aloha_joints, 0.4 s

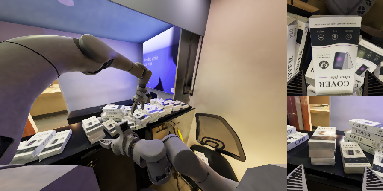R joints -70 -21 -56 -148 58 -60 -53, 140 216 114, 64 67 -37, 73 -69 0, 113. L joints -38 1 139 -61 -37 -3 -72, 394 84 132, 19 19 -96, -72 70 0, 113. Base. Camera -237 24 481, 95 1 -31, 0 -100 -1
[-0.670, 0.021, 2.430, -1.065, -0.643, -0.058, -1.250, 0.94, -1.215, -0.362, -0.971, -2.586, 1.013, -1.055, -0.917, 0.94, 0.000, 0.000, 0.000]

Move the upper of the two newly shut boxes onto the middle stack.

[-0.644, -0.015, 2.508, -1.091, -0.684, -0.037, -1.167, 0.94, -1.215, -0.362, -0.971, -2.586, 1.013, -1.055, -0.917, 0.95, 0.000, 0.000, 0.000]
